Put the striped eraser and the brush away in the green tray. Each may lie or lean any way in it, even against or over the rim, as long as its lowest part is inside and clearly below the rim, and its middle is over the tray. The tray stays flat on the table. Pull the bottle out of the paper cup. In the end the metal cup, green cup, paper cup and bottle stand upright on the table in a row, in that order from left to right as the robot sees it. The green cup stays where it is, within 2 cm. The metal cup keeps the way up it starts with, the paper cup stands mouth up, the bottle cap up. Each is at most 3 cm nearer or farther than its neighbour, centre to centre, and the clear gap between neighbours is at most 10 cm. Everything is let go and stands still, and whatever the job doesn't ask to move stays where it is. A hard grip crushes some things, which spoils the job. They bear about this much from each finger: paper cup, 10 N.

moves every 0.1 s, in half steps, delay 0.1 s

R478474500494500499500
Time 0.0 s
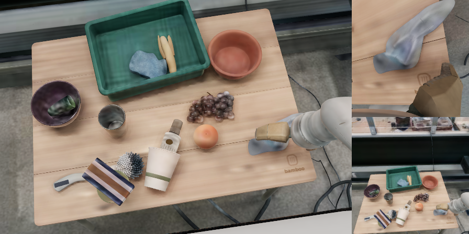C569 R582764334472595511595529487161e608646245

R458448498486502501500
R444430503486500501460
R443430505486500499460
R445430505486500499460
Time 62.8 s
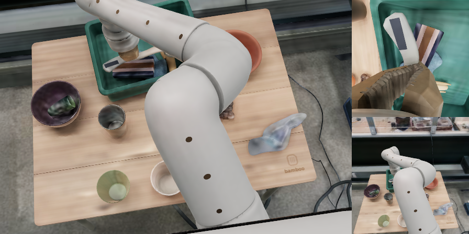C569 R472747394514598487473516595022e512647320

R509508507
R504502504
R504500504
R504500504
R504502502
hold
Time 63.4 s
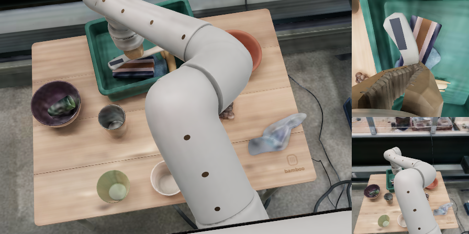C569 R474749395514598487473516595022e513649321

hold
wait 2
R500506500
R500512500
R500514500
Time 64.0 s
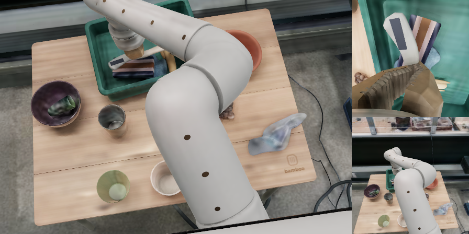C569 R475750396514598487473516595022e513649321

R500514500500498498490e488494499
R500512500e486490497
R498508498
R496508498
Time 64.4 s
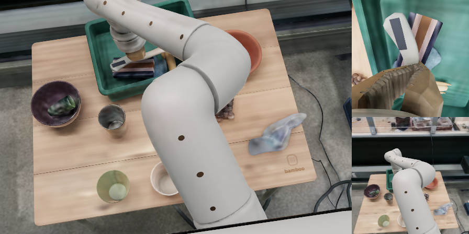C569 R475752396514598488473516595022e511649321

R496510498
R496510498
R498510498
R498510500
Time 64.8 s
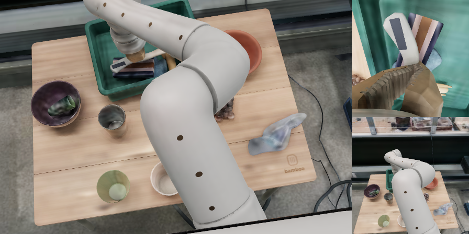C569 R475754396514598488473516595022e511650322

R498510500e488494497
R498510500e488492497
R498508498
R496506498
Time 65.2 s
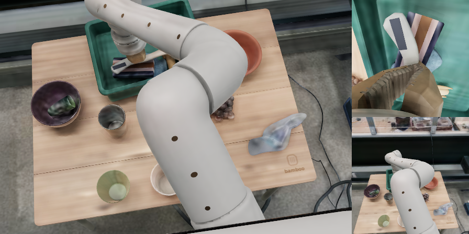C569 R475756396514598488473516595022e509650322

R496504498
R496502498
R496500500
R496500498
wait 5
R498500500502500500529
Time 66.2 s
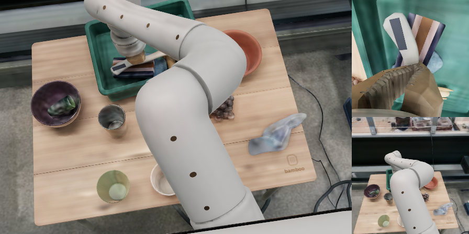C569 R475757396515598487473516595022e509650322

R498500500502500500529
R500498500500500500524
R500500502500500500506
hold
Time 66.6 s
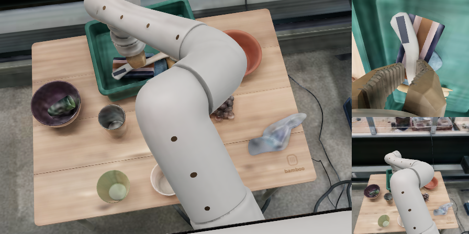C569 R475756396514598488473515595049e509649321

hold
hold
R498460504
R493418507
R484414495502506504540
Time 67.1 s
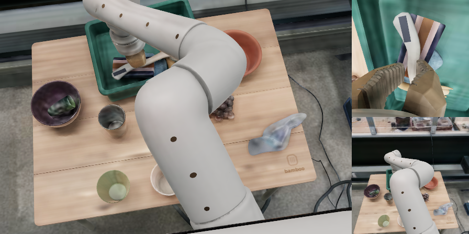C569 R474750396515598487473516595050e509647321

R482434474501512508540
R490466477499508506540
R500484496500502504528
R504498502500502502516
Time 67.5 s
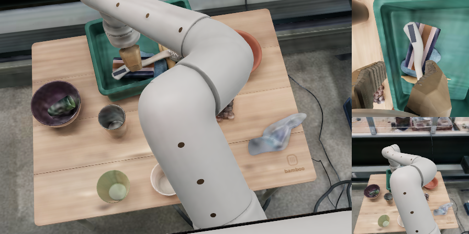C569 R472741393511599487477515596099e511641318

R504500502500502500505e496494498
Re494494497
hold
hold
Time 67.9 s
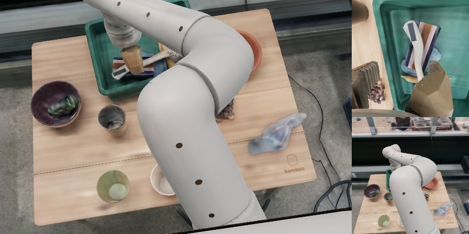C569 R472741393511599487478515596109e511641318

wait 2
R495502490e504492496
R483510464500504504500e511480489
R466514429497510506500e522466480
R459512398497512506500e531454473
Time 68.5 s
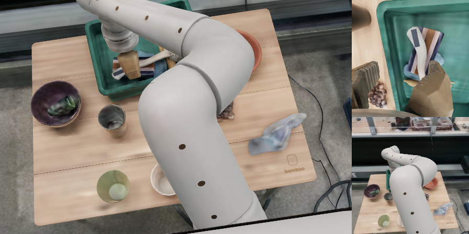C569 R469743388509599486480515597109e512638316

R451508377497510508500e537448465
R454502367497508508500e538446461
R463498372499506506500e536450461
R475496395502504504500e529460466
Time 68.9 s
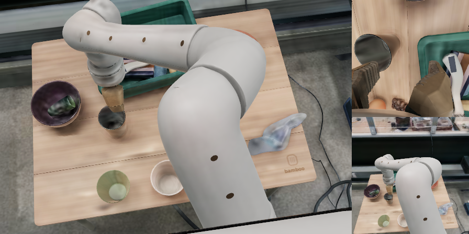C569 R460746363503599484487516598109e518630310

R488494433e520474478
R498496474e509488489
R502498496
hold
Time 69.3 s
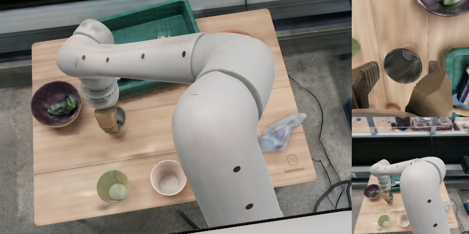C569 R457746352502599484487516598109e521625306

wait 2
R504510498
R505522494
R505526492
R503526490500502498500
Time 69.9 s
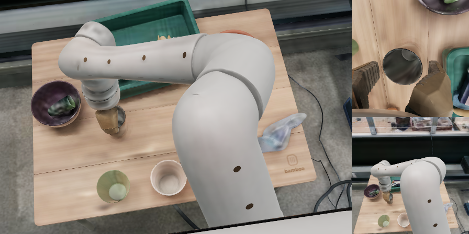C569 R458748351501599485488515598109e521625307

R503524490
R501520492
R500516496
R500514498
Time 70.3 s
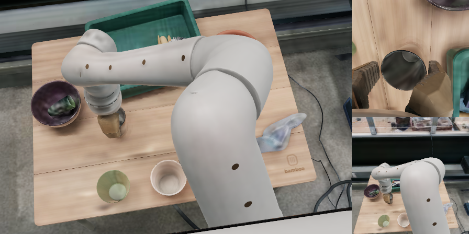C569 R458752350502599485489515598109e520626307

R498510498500500500460
R498506498498500500460
R498502498498500500460
R500502500500500500460
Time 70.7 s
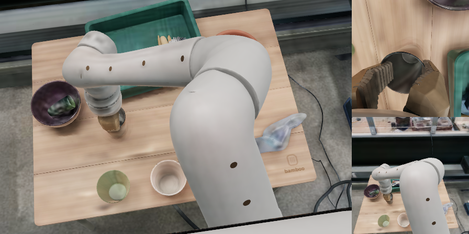C569 R458753350502599485489515598074e520627308

R500500500500500500460
R500500500500500500460
R500500500500500500460
R500470500
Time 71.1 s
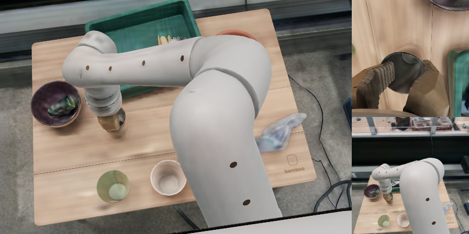C569 R458753350502599485489515598074e521626307

R500440500
R498452502
R498480502
hold
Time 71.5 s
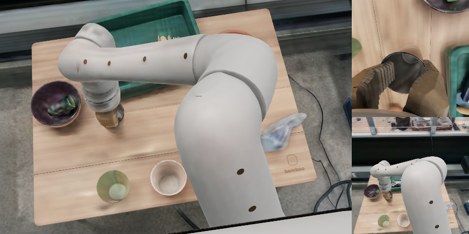C569 R458746350502599485489515598074e520624305

hold
R447502439498482500490e476494498
R351508300498440500490e423484487
R369506328498448502490e431486488
R369498277498434502490e414482478
